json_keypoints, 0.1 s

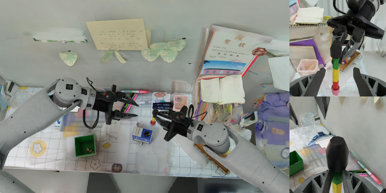R 404 -52 296, 45 79 -42, 87 -50 0, 14. L 405 23 343, -2 -90 -44, -100 2 1, 44. Camera 66 -32 1227, 41 2 -91, 4 -100 -1
{"right": {"points": [350.1, -146.3, 346.5, 389.5, -43.3, 296.3, 418.7, -60.0, 296.1]}, "left": {"points": [408.2, 130.5, 395.9, 373.4, 23.3, 343.7, 437.0, 21.9, 343.0]}}

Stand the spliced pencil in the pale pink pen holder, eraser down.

{"right": {"points": [353.6, -146.2, 349.4, 397.2, -46.5, 297.8, 414.7, -56.1, 297.8]}, "left": {"points": [411.0, 123.0, 398.9, 376.6, 15.7, 346.8, 440.1, 14.4, 346.3]}}
